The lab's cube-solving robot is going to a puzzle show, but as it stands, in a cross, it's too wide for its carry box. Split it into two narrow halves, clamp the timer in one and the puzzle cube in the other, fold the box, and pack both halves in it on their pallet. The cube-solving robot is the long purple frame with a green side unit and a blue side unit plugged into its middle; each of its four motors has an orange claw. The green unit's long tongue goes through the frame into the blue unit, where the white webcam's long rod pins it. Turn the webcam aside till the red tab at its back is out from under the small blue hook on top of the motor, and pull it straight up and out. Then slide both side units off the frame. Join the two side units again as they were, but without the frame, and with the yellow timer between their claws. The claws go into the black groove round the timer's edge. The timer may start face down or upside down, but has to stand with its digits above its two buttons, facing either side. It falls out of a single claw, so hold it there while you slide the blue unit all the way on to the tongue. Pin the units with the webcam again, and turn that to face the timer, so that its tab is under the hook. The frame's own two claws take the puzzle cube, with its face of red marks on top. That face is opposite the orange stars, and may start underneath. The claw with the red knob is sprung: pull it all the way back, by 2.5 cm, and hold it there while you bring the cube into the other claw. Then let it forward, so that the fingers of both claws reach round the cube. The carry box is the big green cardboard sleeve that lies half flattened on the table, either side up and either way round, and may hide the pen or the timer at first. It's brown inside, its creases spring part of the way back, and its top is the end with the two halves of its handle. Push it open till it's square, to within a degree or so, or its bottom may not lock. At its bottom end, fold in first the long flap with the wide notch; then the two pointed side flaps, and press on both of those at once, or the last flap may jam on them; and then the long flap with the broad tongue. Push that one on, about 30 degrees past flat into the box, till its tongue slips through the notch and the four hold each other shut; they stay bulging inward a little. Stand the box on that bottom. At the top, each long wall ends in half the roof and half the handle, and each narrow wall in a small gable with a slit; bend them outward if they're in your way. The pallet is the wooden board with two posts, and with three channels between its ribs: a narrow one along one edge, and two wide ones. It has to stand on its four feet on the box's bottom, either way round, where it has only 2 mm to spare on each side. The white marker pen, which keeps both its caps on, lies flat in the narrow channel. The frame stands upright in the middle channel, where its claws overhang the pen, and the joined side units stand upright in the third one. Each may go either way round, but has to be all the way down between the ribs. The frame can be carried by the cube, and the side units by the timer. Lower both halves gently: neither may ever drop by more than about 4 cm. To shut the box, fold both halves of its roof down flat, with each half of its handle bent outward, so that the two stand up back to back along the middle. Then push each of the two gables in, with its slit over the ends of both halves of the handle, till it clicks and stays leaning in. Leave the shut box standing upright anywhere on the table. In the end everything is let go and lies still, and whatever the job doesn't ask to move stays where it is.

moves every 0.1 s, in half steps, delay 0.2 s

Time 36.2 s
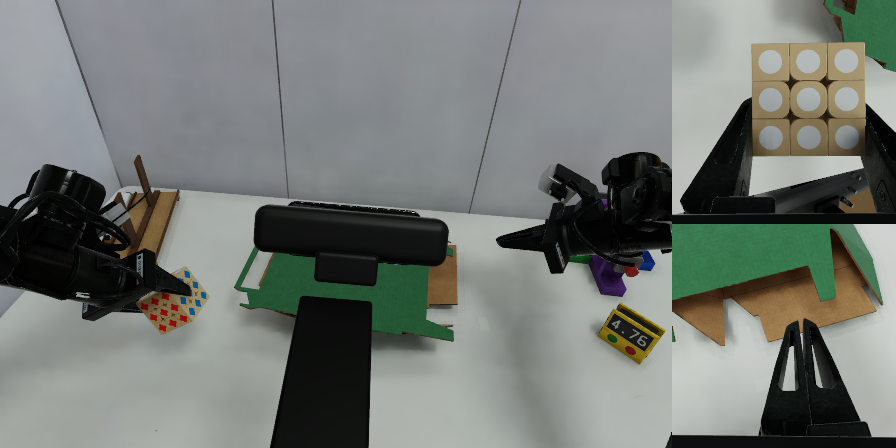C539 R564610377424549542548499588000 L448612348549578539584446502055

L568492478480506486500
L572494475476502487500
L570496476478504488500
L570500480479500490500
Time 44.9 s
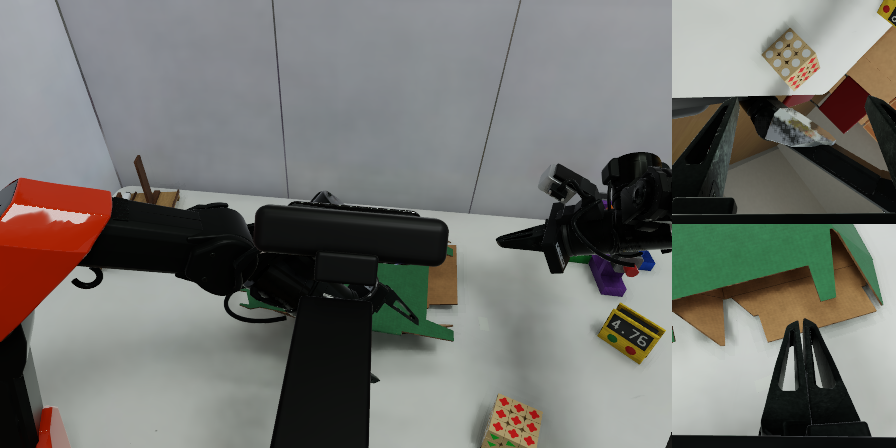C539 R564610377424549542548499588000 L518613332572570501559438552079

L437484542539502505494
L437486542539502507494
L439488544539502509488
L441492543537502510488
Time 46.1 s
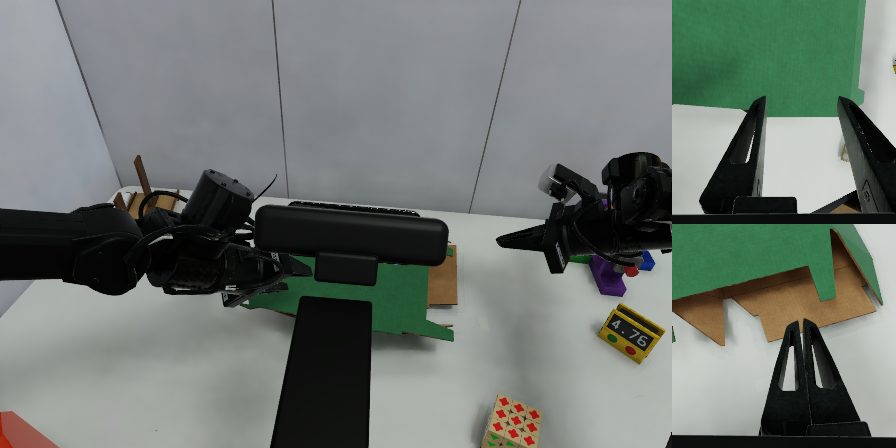C539 R564610377424549542548499588000 L487610357557565550578438492041

L454520552529494527491
L454522552528494529500
L458526555524494531500
L458532557522494534500
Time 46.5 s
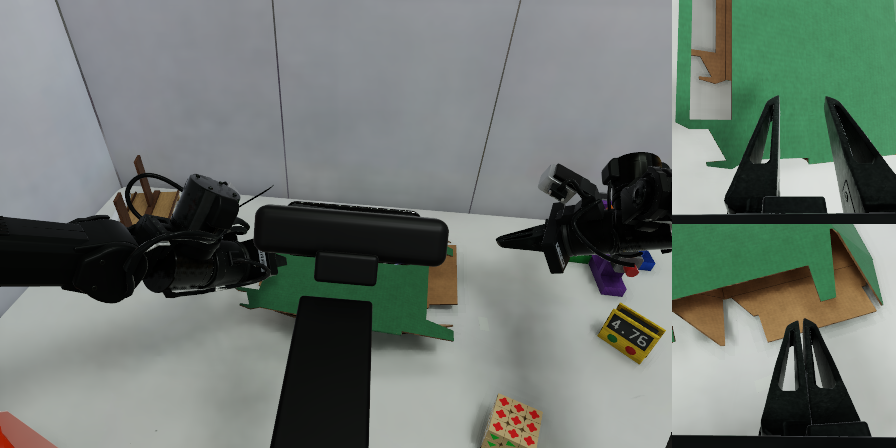C539 R564610377424549542548499588000 L479612367545561565587455481026

L464534553520494532500
L467532546515494528500
L474530537511494523500
L483520522506494513500
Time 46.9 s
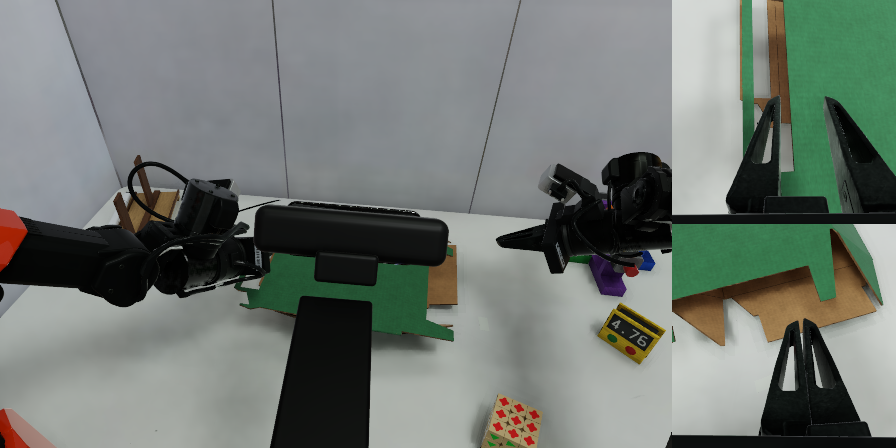C539 R564610377424549542548499588000 L473615377532557576595477477026

L486518518503496512500
L486516520504498514500
L484518520504496514500
L486516516503496512500
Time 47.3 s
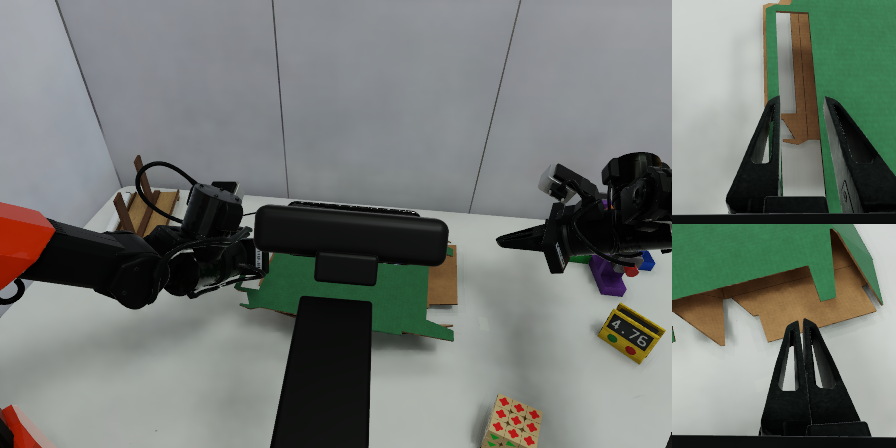C539 R564610377424549542548499588000 L470618381526555580597487478026

L488514516503498512500
L488514516503498510500
L486514516503496510500
L486514514503496510500
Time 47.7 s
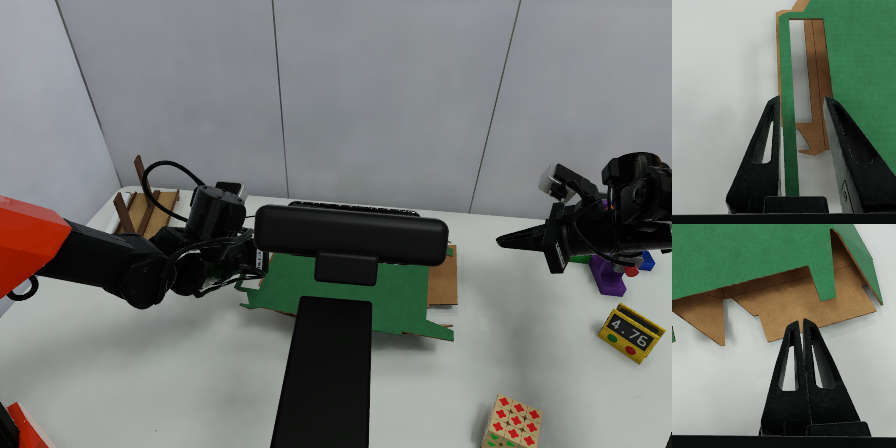C539 R564610377424549542548499588000 L469620384522554582597494478026

L491510507501498508500
L492508503
L494506503
L494504503
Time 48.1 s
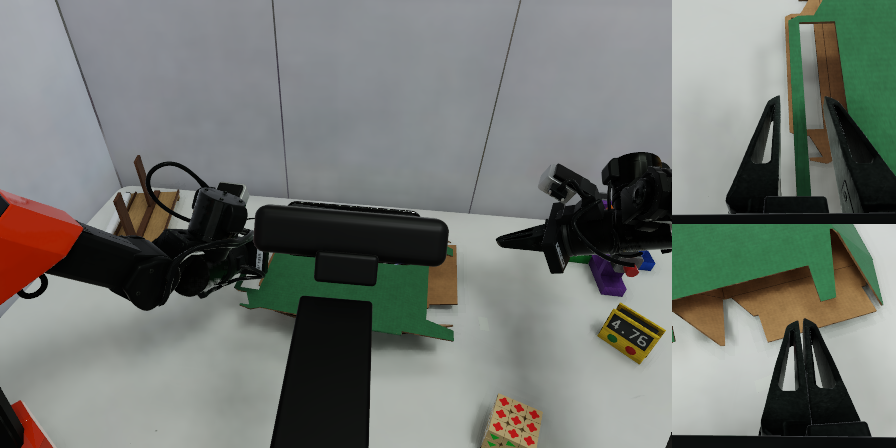C539 R564610377424549542548499588000 L468621386519553583598498479026

L494504501
L494504501
L494504501
L494504503
L494504503
L494504501
L494504501
L494504501
L494504501
L498516516
L502530532500496502500
R500502500 L507542541
R498502498 L509546541496496502500
R498502498498498500500 L503532526
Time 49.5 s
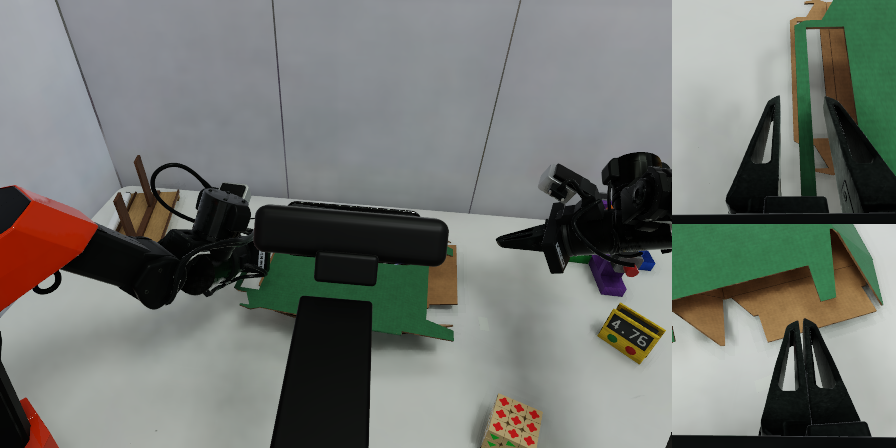C539 R564610377424549542548499588000 L468624390517552584598499481026

L499514510
L498502502500500500474
L500498502500500500474
L500498502500500500487
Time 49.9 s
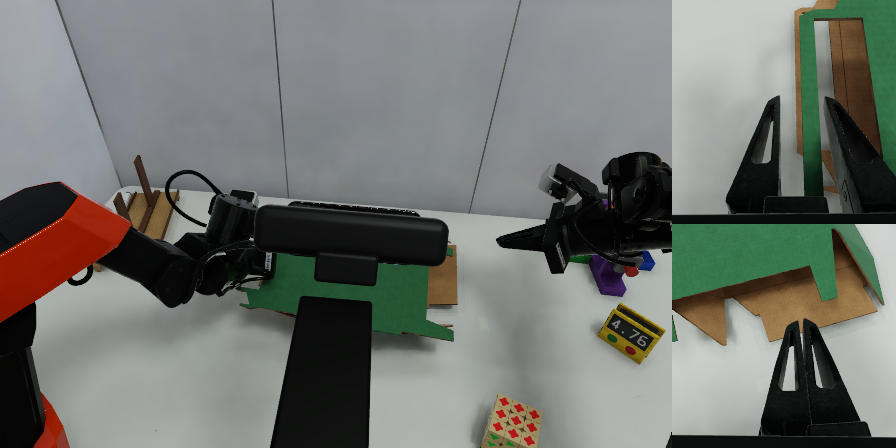C539 R564610376424550541547499588000 L468629393515554583598501482019

L498498502500498500491
L498498502502500500491
L500498500502500500491
hold
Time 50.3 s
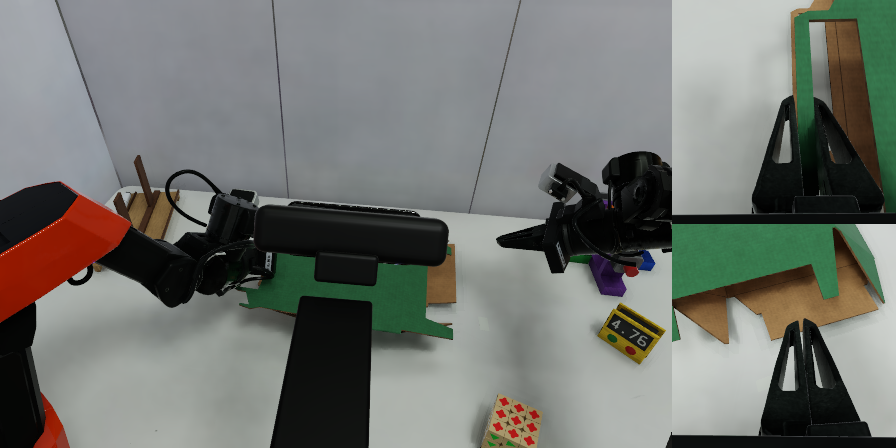C539 R564610376424550541547499588000 L468629393515554583598500482009

hold
L490498517500516500491
L478498533500532500491
L467500542500534498491
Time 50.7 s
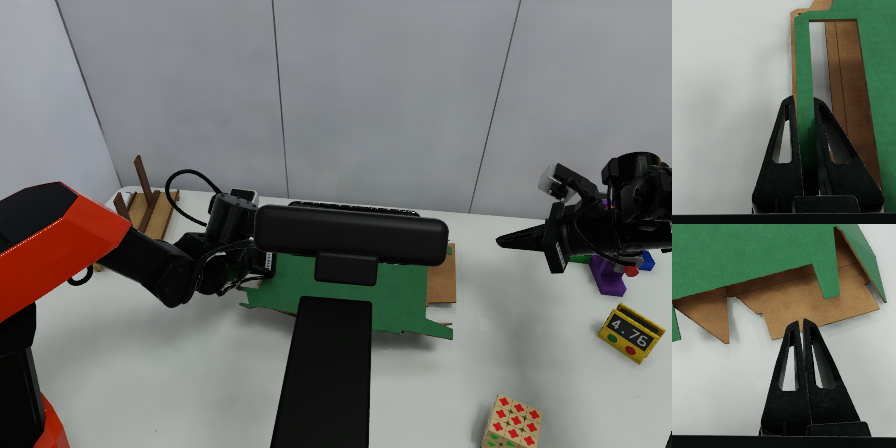C539 R564610376424550541547499588000 L469629394518554582598501479009

L469500542500532498491
L479498541500534498491
L485500542500534500491
L491500543500534500491
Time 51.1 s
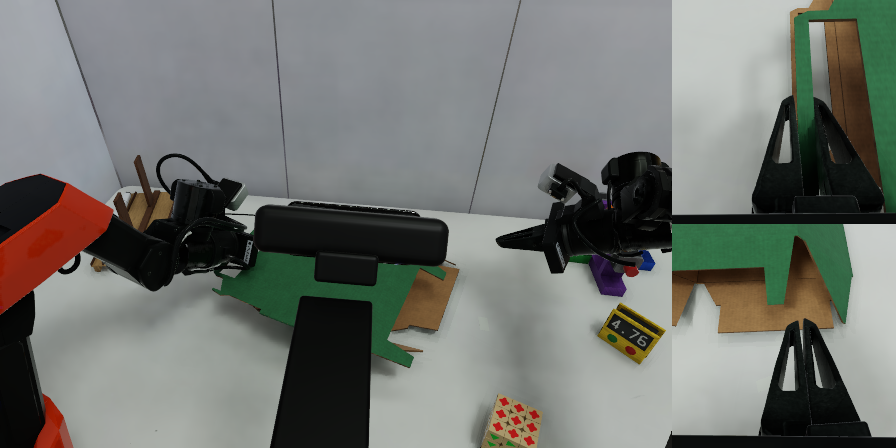C539 R564610376424550541547499588000 L465629400539554575589500454009

L495500543500534500491
L503500540500536498491
L508502535500536498491
L514504531498536500491
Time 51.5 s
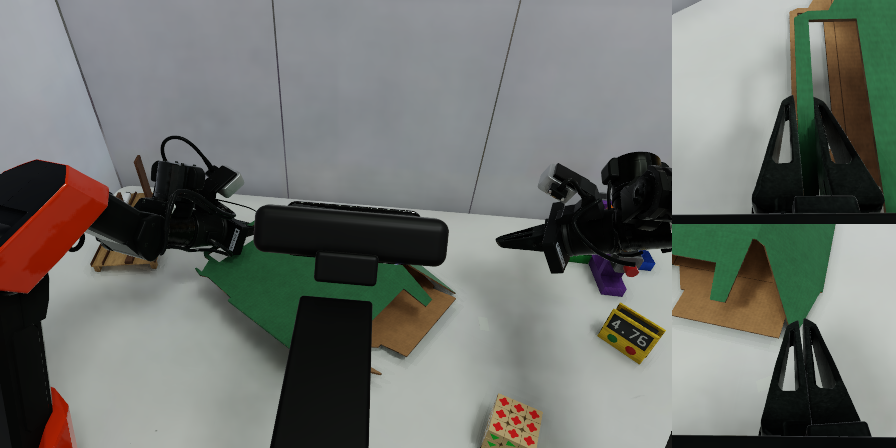C539 R564610376424550541547499588000 L465628407557554562574500433009

L517504528498536500491
L525502523498536500491
L529504521498536500491
L534504516498536498491
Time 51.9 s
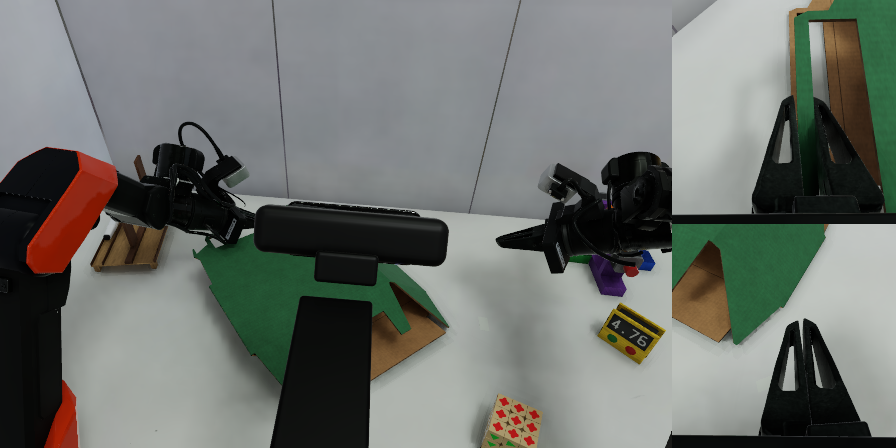C539 R564610376424550541547499588000 L468628411571554545553500415009

L538506512498536498491
L523506509498522500517
L509506507498508500517
L504504502498502500514
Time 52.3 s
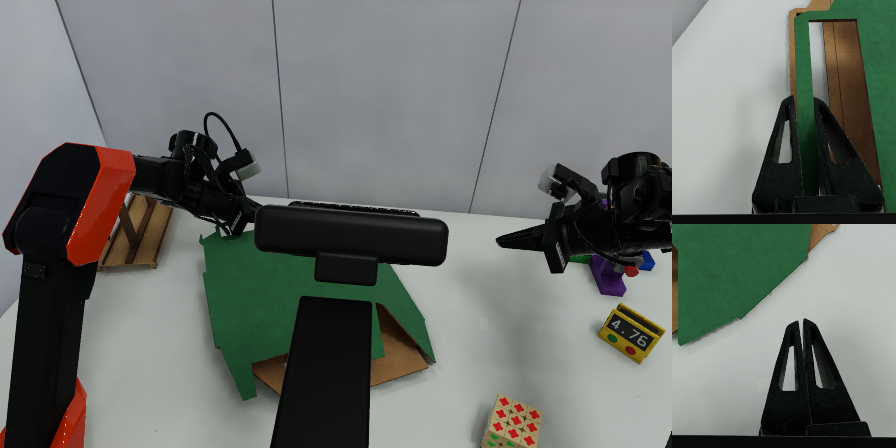C539 R564610376424550541547499588000 L474628414580554527532499405010

L502500500
hold
hold
hold
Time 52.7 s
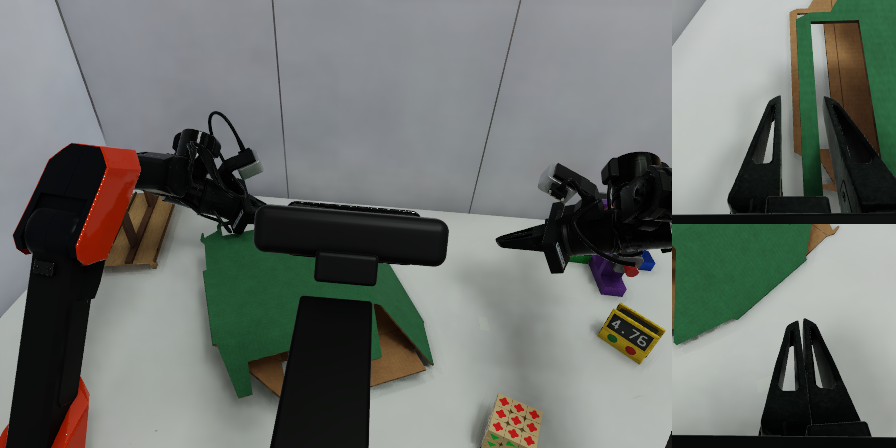C539 R564610376424550541547499588000 L474629414580554525530499405025

R481520508500494502500 L487476491500498500500
R462542517502488502500 L472454485500494500500
R450560520500484504500 L463434480500492500500
R469544510496490502500 L473448489502494498500
R469544512496490502500 L480468484500486500500
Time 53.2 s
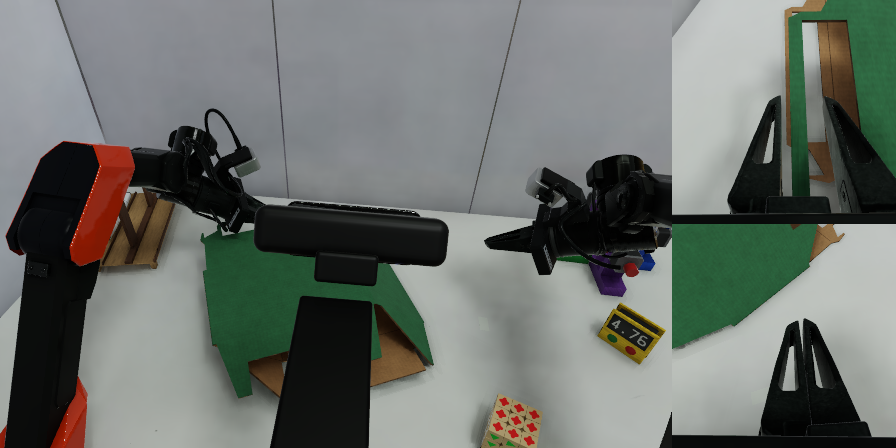C539 R559614379421548538542497591000 L472625412580555525532497405025

R462548517500486504500 L481484478498478502500
R450558520500482504500 L480484466496474502500
R469546510496490502500 L487482475500486500500
R469544512498490502500 L491484475500486502500
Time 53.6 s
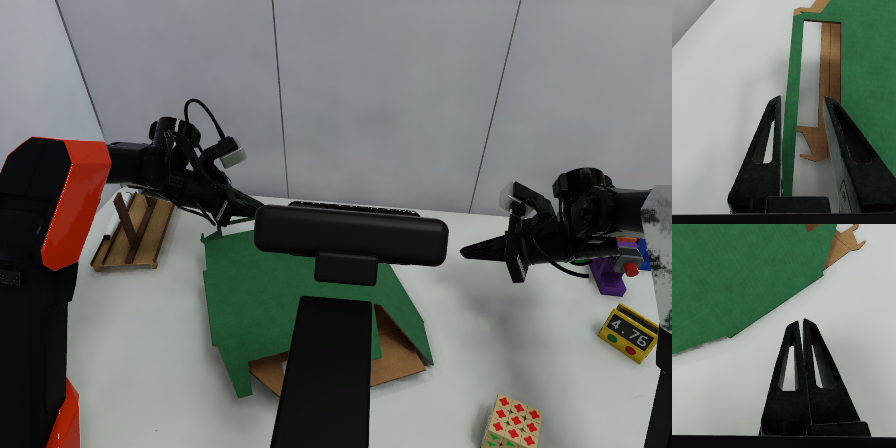C539 R552622382417546531534498594000 L467621409576556533542496410025

R462546517502488504500 L491494475498478502500
R450558520500484504500 L490496467496474502500
R467544512498488502500 L495490476500486500500
R489518505 L490488471500480502500
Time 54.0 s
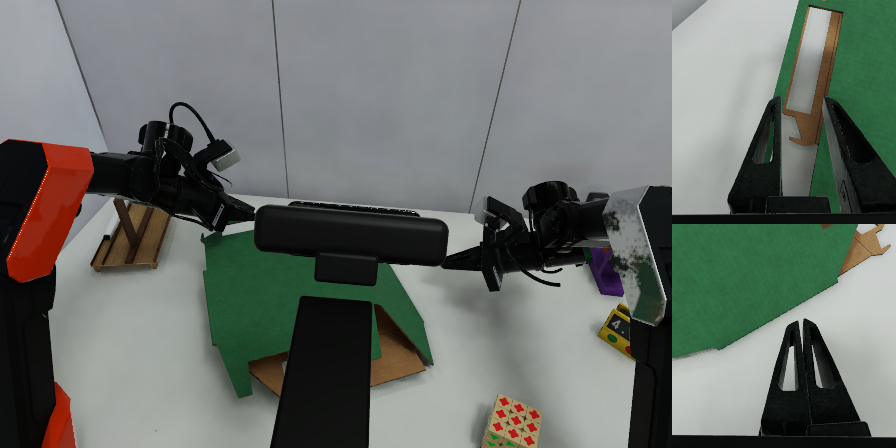C539 R545631385414544524526498596000 L465620405570558542555494417025

L484494464496468502500
R502496502 L484494450494464503500
R502496502 L484488450496462502500
R502496502 L484488450496462502496
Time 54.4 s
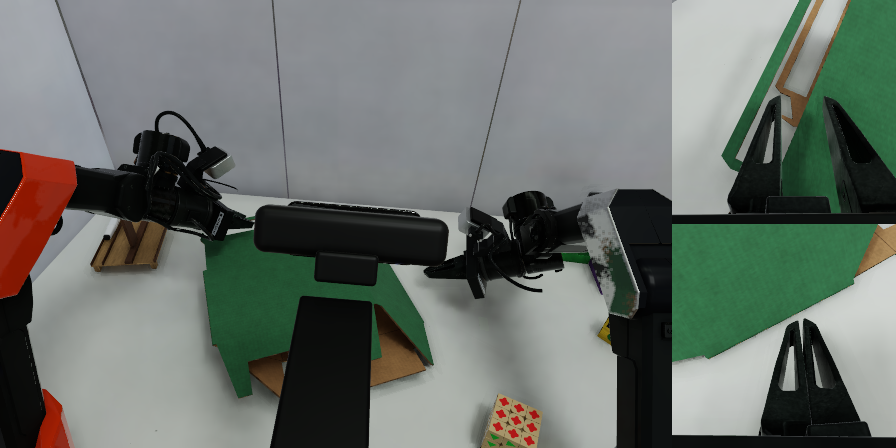C539 R541636386412544520522500598000 L462620400560561552570493429025

R502496502 L484488448496464502500
R502496502 L484490450497464504494
R502496502 L482492450495464505500
R502496500 L484494450494464503494
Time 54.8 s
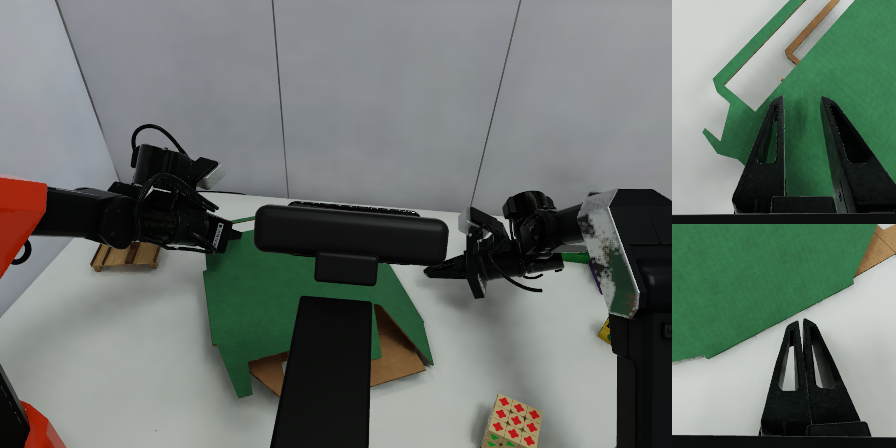C539 R541636386412544520522500598000 L458620392541565564587493451021

R502496500 L482494450494464503500
L484496450494464503495
R502496500 L482496452494464503500
R502496502 L482496452495464505495
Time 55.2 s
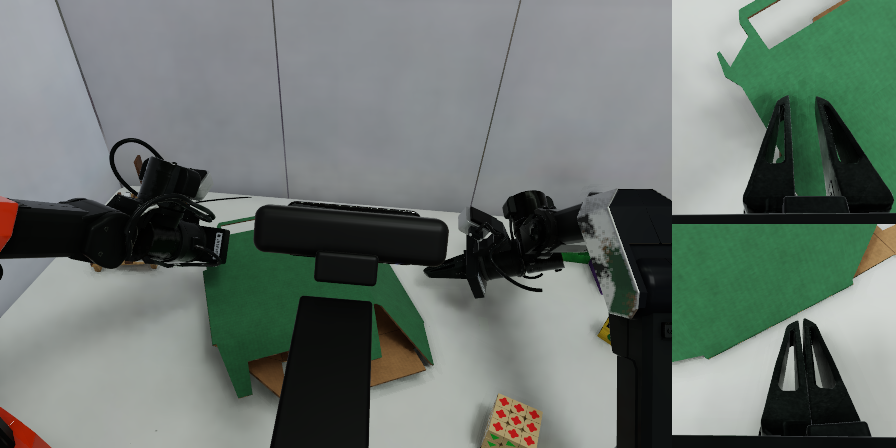C539 R541636386412544520522499598000 L454619383520569569597493478014

L482494454495462505500
L486492453494464503500
L487494455494466503500
L485496456492464503500
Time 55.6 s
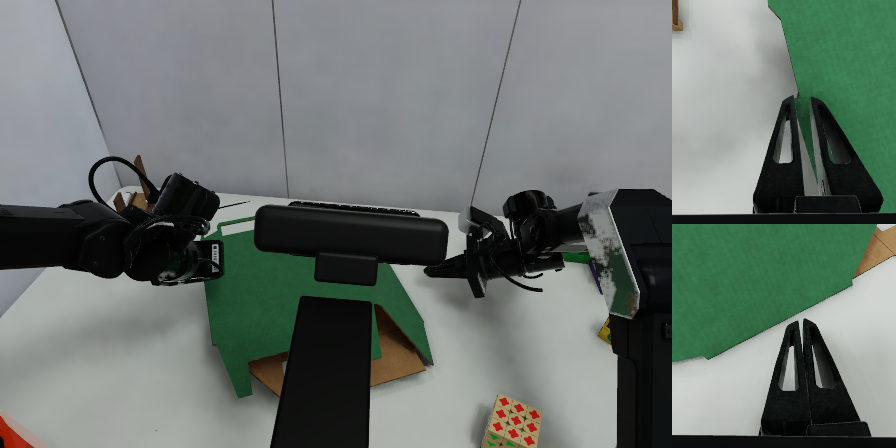C539 R541636386412544520522499598000 L449620374498573568600496507008

L485496456493464505500
L487506461493470505492
L492512469495476505492
L494512481497484504500
